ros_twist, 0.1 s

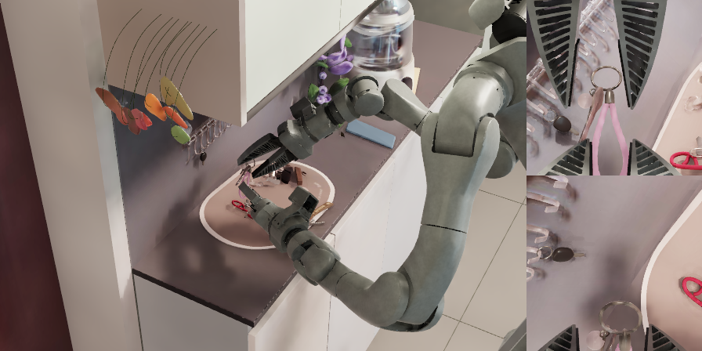R 550 3 157, 67 43 -60, -42 -45 -79, 49. L 523 54 127, 84 -53 -14, -42 -46 -78, 28. Camera -296 1349 1327, 41 -68 -60, -86 -51 0

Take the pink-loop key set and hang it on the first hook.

right_twist: {linear: {x: 0.004, y: 0.024, z: -0.004}, angular: {x: 0.00, y: 0.00, z: 0.00}}
right_gripper: {position: 0.048}
left_twist: {linear: {x: 0.000, y: 0.000, z: 0.000}, angular: {x: 0.00, y: 0.00, z: 0.00}}
left_gripper: {position: 0.023}
